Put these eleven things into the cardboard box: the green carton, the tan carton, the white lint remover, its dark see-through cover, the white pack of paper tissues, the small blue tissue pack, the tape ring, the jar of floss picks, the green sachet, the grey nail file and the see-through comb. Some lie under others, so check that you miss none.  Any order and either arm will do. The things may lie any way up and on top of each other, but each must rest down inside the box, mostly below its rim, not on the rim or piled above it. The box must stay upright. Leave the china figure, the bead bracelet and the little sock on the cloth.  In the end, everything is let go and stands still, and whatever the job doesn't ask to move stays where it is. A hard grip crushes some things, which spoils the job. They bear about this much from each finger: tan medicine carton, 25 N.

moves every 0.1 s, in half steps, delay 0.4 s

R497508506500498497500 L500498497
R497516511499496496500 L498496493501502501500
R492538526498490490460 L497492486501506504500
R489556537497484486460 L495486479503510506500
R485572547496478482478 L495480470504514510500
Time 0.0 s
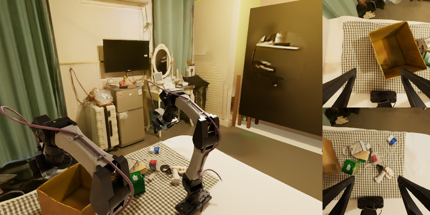C518 R501616499469588536574499567090 L398614405465587536573501569089

R484574554497474480500 L498476470506518511500
R485562550498476484500 L504474476504518510500
R488562550500476486500 L505474477504520510500
R488564550498474484500 L504472476506522511500
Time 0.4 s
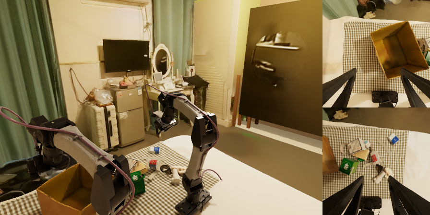C518 R499622501472591531571498571050 L396614403464586536573502568089

R491558544500478486500 L503472477506520511500
R489564545498476484500 L504468479506522514500
R489566545498476484500 L504466479506524514500
R493552538498480487500 L505470483507520513500
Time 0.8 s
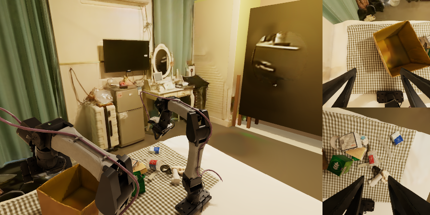C518 R497633509476594525562494578048 L395612398463584539577504564089

R493556538496480487500 L507470482507520513500
R492556543496478487500 L507470482507524513500
R491562550494476486500 L504466473507524515500
R487564554494474486500 L502464475506526517500
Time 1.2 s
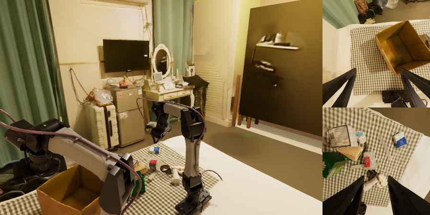C518 R495643515481596520552492585048 L393609392461582542580508560089

R488560552496474487500 L506478489506522511500
R489556551496474487500 L509486503506518506500
R491556547496474487500 L511492511506514503500
R492556545493474487500 L509492511506510500500
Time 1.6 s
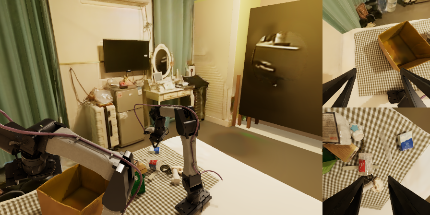C518 R493654521487598514543493590048 L392605387458579545582512555089

R493556541491474489500 L506492508506508500500
R496556538491476489500 L504492507506506500500
R502538521493482490500 L504494504
R503534517491484492500 L503496503
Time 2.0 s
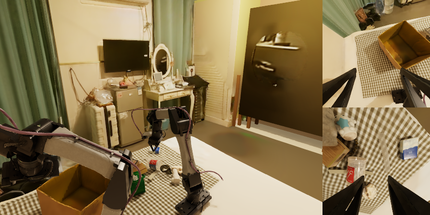C518 R490664529491599509531494595048 L392603385458577548585515550089

R503530517491486492500 L501496501
R502532518491486492500
R509530506489490492500
R510526498489490492500
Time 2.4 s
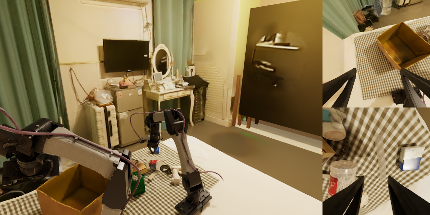C518 R489672536495600506520495598048 L393603386460576551587514548089

R510520498490492493500
R508520500490492493500
R508522500490494493500
R510524498489494492500
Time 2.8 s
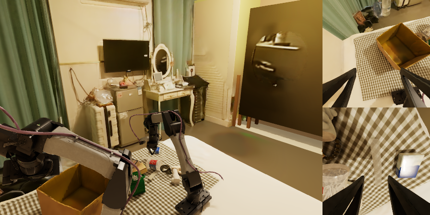C518 R487676540496600505515495599048 L393602386460576552587514548089

R511524497489494492500
R511520494487494493500
R513514490489496494500
R514510488490496496500
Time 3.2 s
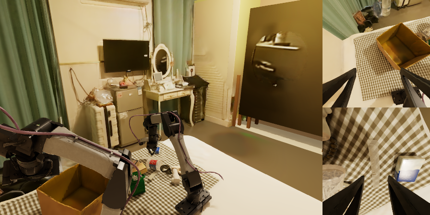C518 R486678542497600505511496599048 L393602386460576552587514548089

R513508487490498496500
R513508487490498496500
R513508487490500496500
R511508489493500496500
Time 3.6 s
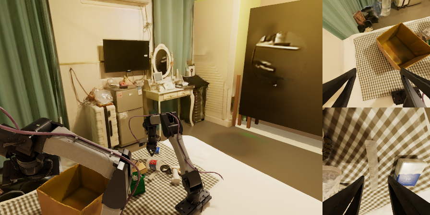C518 R486680543499600503509497600048 L393602386460576552587514548089

R506506491494500497500
R503504494
hold
hold
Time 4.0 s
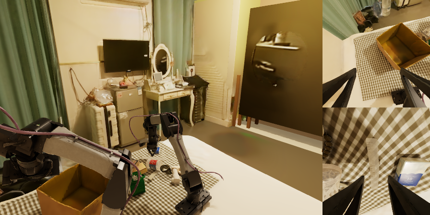C518 R487681542500600501509499600048 L393602386460576552587514548089

hold
hold
R500504500
R501510499500498500500
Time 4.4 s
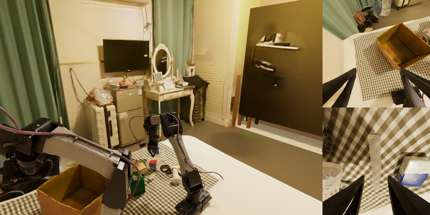C518 R488681541501600499508501600048 L393602386460576552587514548089

R503512500
R504518499
R506522497500498500500
R507524496
R504522499
R503522503
R501518504
R500522503
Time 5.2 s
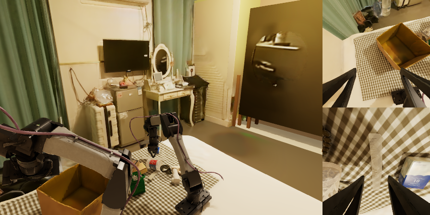C518 R488683541501600498507502600048 L393602386460576552587514548089

R501524501
R501526499
R501526499
R500526500
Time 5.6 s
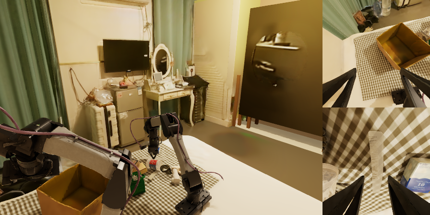C518 R489685541501600499507501600048 L393602386460576551587514548089

R501524501
R501526501
R501528499
R500500500
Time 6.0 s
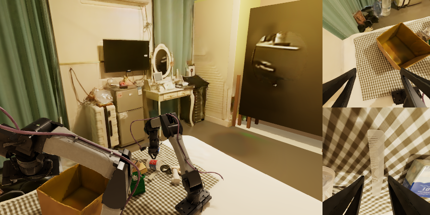C518 R489687541501600499507501600048 L393602386460576551587514548089

R500500500
hold
hold
R499500501500500500495
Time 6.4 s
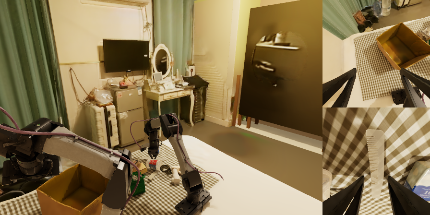C518 R489689541501600499507501600048 L393602386460576551587514548089

R499500501501500501495
R499500501500500500490
R500500500500500500490
R500500500500500500490
R500500500500500500490
R500500500500500500490
R500500500500500500490
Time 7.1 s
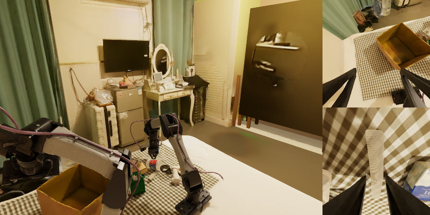C518 R489689541501600499507501600038 L393602386460576551587514548089

R500500500500500500490
R500500500500500500495
R500500500500500500495
R500494500500500500495
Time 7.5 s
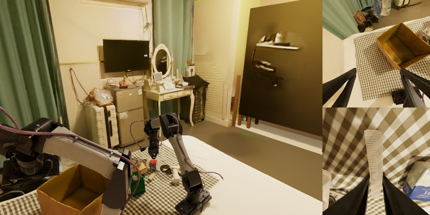C518 R489689541501600499507501600027 L393602386460576551587514548089

R500488500500500500505
R500472500
R500458500
R500440500
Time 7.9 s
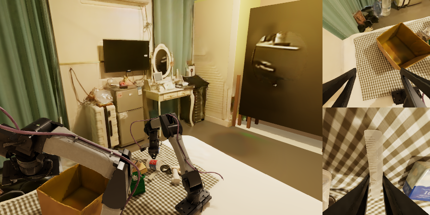C518 R489689541501600499507501600026 L393602386460576551587514548089

R501426499
R501438496
R504456493
R504472490
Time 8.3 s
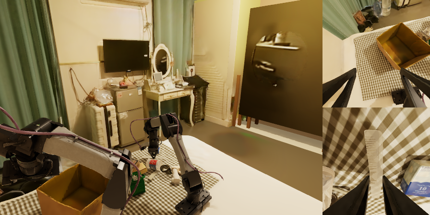C518 R488686541501600499507501600026 L393602386460576551587514548089

R504476493
R501476499
R500476500
R500476500
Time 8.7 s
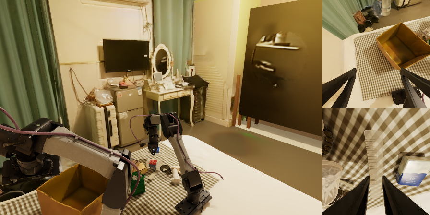C518 R488681542501600498507502600026 L393602386460576551587514548089

R499476501506500503500
R499480501
R500492500
R501504499
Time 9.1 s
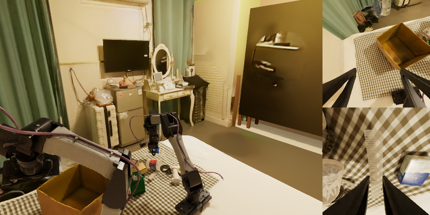C518 R489680541502600497507503600026 L393602386460576551587514548089

R501512496
R501512499
R500510500
R497506503
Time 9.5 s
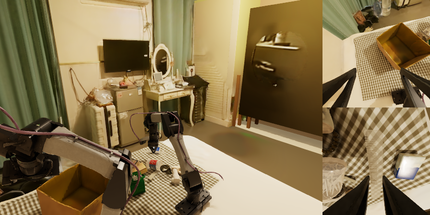C518 R488676541500600500507500600026 L393602386460576551587514548089

R497506503
R500506503
R499504501
R500506500
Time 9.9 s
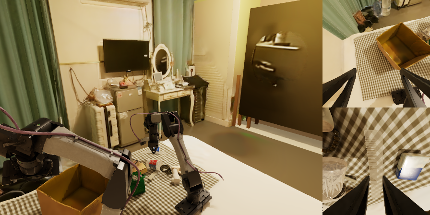C518 R489677541501600499507501600026 L393602386460576551587514548089

R500504500
R500504500
R500504500
R500504500
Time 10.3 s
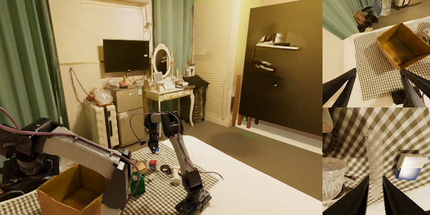C518 R489677541500600500507500600026 L393602386460576551587514548089

R500504500
R501504499
R500500497
R500494497
R493480485
R486466475497502500500
R471444452497506500500
R458422437499508501500
R442400416501512504500
R435386403502514507500
R436388393500518506500
R439400385496520504500
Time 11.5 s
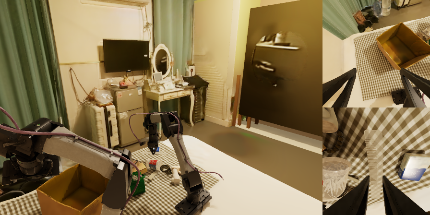C518 R487676538502600497508503600026 L393602386460576551587514548089

R442408385494522506500
R440404386497524509500
R446408400500524511500
R452414412502522513500
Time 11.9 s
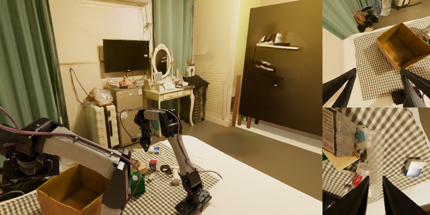C518 R476663524500600498510502600026 L393602386460576551587514548089

R459426421502520513500
R459438424500520511500
R457444421500520511500
R457446424502518513500
